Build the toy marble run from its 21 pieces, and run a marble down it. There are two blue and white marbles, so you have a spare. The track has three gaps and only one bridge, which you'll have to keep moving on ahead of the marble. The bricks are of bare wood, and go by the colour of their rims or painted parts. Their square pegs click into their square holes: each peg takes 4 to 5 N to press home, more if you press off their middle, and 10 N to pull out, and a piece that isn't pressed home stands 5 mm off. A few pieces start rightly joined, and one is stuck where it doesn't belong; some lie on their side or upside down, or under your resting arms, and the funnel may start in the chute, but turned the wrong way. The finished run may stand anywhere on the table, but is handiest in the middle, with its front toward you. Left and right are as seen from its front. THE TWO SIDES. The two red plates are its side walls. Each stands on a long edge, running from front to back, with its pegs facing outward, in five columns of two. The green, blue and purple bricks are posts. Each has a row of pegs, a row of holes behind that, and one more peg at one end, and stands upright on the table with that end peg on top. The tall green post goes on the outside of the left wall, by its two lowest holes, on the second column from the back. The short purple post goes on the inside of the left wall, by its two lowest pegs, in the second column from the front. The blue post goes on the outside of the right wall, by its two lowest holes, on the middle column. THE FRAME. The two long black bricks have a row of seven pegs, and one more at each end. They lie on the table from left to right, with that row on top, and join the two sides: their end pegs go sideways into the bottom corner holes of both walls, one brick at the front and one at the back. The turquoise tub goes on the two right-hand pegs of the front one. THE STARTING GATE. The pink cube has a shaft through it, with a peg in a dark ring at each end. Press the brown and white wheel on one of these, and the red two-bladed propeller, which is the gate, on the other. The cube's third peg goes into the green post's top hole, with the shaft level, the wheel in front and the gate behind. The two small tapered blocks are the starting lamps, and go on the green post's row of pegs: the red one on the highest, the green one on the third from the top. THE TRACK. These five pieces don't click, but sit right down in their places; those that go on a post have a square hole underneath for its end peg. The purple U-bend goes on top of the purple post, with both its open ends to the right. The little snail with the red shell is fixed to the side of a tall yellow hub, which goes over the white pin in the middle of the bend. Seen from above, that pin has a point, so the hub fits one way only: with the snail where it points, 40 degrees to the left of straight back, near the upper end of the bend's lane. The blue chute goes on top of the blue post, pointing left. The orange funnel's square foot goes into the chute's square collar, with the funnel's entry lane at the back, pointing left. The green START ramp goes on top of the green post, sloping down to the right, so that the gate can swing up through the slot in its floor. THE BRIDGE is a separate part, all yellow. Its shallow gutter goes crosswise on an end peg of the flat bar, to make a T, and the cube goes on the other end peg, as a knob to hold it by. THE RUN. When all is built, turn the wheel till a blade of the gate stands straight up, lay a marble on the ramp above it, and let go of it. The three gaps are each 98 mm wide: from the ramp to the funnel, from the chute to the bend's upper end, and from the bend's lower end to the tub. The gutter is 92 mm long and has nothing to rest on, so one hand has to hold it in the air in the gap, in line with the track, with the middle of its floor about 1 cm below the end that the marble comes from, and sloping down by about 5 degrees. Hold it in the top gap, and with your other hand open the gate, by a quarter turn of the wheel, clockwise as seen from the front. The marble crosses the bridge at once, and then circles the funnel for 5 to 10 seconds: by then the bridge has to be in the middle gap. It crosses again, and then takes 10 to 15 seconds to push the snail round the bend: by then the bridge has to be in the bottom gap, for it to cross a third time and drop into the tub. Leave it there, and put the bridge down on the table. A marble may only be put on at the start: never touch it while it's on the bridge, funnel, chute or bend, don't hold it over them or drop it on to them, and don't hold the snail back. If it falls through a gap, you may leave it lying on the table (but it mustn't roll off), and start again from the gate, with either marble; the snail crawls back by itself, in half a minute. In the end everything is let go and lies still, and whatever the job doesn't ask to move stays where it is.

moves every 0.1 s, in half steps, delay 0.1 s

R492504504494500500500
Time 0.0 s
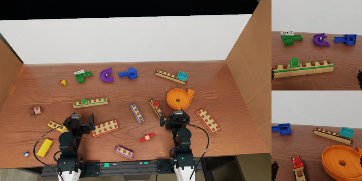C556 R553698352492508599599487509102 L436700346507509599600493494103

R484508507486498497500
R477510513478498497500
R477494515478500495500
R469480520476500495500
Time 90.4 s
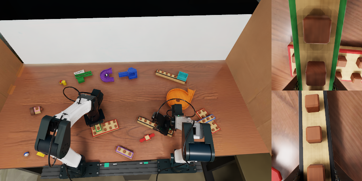C556 R534740345442578522541505591032 L449729343499600497592502540032

L500498508510508499490
L500500506510506499490
L500496508508506498490
L502490508508506498490
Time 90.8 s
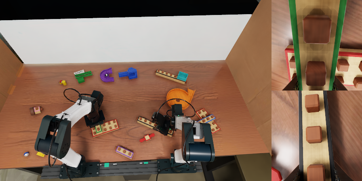C556 R534740345442578522541505591032 L449732343500600498592501539032

L501486510508506498490
L501486510508504498490
L502486508508504498490
L502486508508504498490
L501486510508504498490
L501486510508504498490
L501486510508504498490
L501486510508504498490
L502486508508504498490
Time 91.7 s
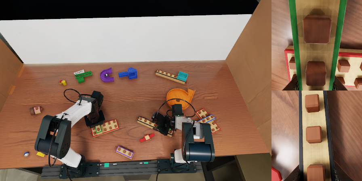C556 R534740345442578522541505591032 L449732343500600498592501538032

L502486508506504500490
L500488506
L500490506
L500490506
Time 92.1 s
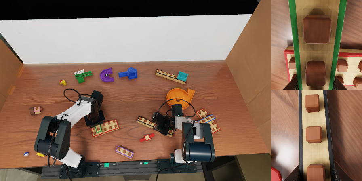C556 R534740345442578522541505591032 L449731343500600499593501537032

L500490506
L500490506
L502490506
L502490506
L502492504
L502494504
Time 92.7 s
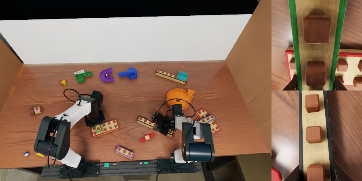C556 R534740345442578522541505591032 L449731343499600500593500537032

L502494504
L502494504
L502494504
L502494504
L502494504
L502494504
L502496504
L502496506
L502496506
L502502504
L502506504
L502506502
L502506502
L502506502
L500506502
L500506502
L500506500
L498506498
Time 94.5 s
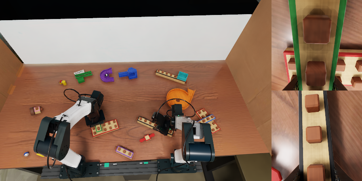C556 R534740345442578522541505591032 L449731344500600502593500536032

L498506498
L500506498
L500506498
L498506498
L498506500
L498506500
L498506500
L500506502
L500506502
L498506500
L498506500
L498506500
L498506500
L498506500
L498506500
L498506498
L498504498
hold
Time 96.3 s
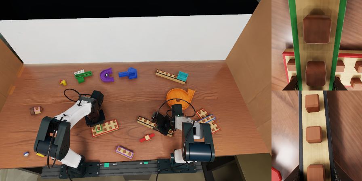C556 R534740345442578522541505591032 L449731344500600502593500536032

L498504498
L498504498
L498504498
L498504498
L498506498
L498506498
L498504498
L500504496
L500504496
L498504496
L498504496
L498504496
L498504496
L498504496
L498504496
L498504496
L500502496
L500502496
L498502496
L498502496
L498502496
L498502496
L498502496
L500502496
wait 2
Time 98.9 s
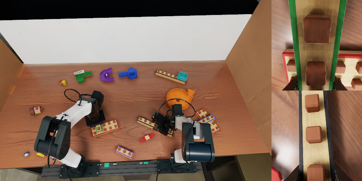C556 R534740345442578522541505591032 L449732344500600501593500536032

hold
L500504500498500500490
L500508500496500500490
L500510500
L502508500
L502508500
L502508500
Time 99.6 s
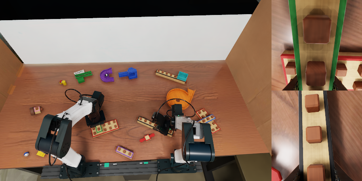C556 R534740345442578522541505591032 L449733344499600500593501536032

L502506500
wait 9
L498510498
L496518496
L494522492496500502490
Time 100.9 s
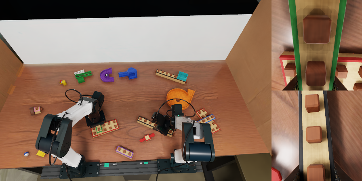C556 R534740345442578522541505591032 L449734344499600500593501536032

L493524490
L491524485492498504490
L489530481490498505490
L489530481492498506490
L489530483492498506490
L491522485494498504490
L495514490496498502490
L496508494
L498502496498498500490
L498500498
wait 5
L498490500
L498480500
L498466500500500500490
L500452504
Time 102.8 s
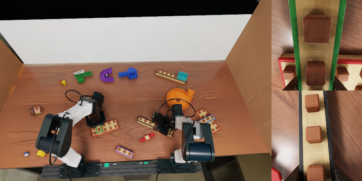C556 R534740345442578522541505591032 L449734344500600500593501536032

L499444512504516500490
L501438526510530499490
L502444536512542499490
L500452534512546499490
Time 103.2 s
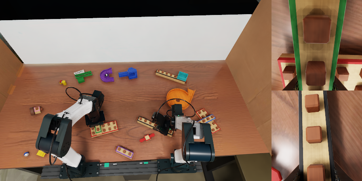C556 R534740345442578522541505591032 L449731343499600496596502528032

L498458532510550501490
L494464528510550501490
L494470528508552502490
L494474528508552502490
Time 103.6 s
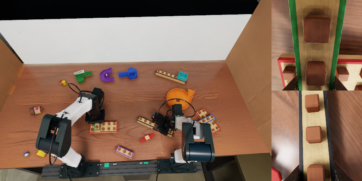C556 R534740345442578522541505591032 L449728346499600498600501504032

L494474532506552502490
L494474530506552504490
L494474532506552504490
L492474530506552502490
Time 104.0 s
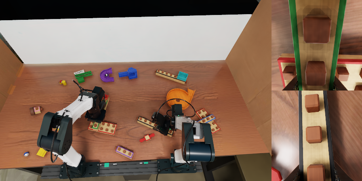C556 R534740345442578522541505591032 L449728348498600499598502478032

L494474530506552502490
L494474530506552502490
L494476532506552502490
L494476532506552502490
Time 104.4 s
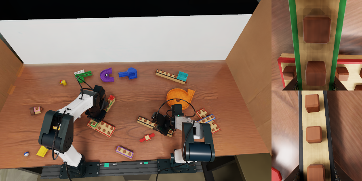C556 R534740345442578522541505591032 L449729350496600499589503454032

L494476530506552502490
L496474530506552502490
L496474532506552502490
L496474534506552502490
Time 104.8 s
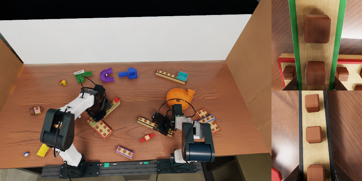C556 R534740345442578522541505591032 L448729352495600499574503432032

L496476534506552502490
L496476534506552502490
L496476534506552502490
L498474534506552502490
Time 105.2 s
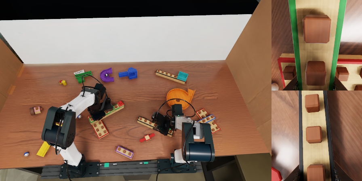C556 R534740345442578522541505591032 L448729354493600499554503416032

L498474536506552502490
L498476536506552502490
L498478534504552502490
L498478534504552502490
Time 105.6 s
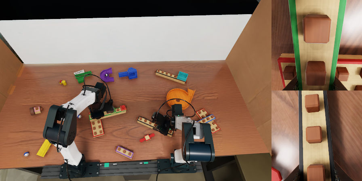C556 R534740345442578522541505591032 L448730357492600500530502405032

L498476536504552500490
L498476534504552500490
L498478534504552500490
L500480534504552502490
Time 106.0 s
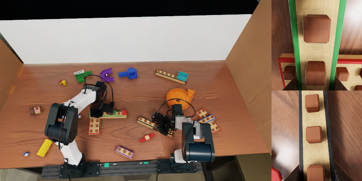C556 R534740345442578522541505591032 L447730359491600500504501400032

L500482534504552502490
L498484534504552502490
L498490532504544500490
L498496528504534500490
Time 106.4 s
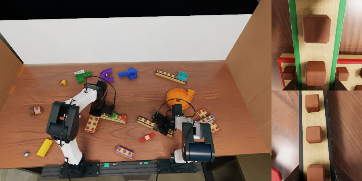C556 R534740345442578522541505591032 L447732362489599501479499402032

L499498524504526500490
L499496518504518500490
L497496512504512500490
L498498508502506500490
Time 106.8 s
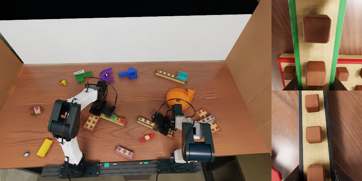C556 R534740345442578522541505591032 L447734364489599503466500406032

L496504504
L496508502
L494506500
L494506498
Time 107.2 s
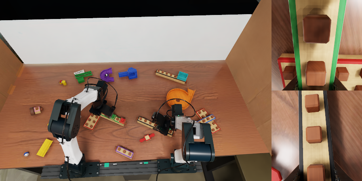C556 R534740345442578522541505591032 L448734365490599505464501407032

L494506498
L494506498
L494506498
L494506498
L494506498
L494504498
L494504498
L494502498
L494502498
L494504498
L494504498
L498502498500498500514
L500500500500500500511
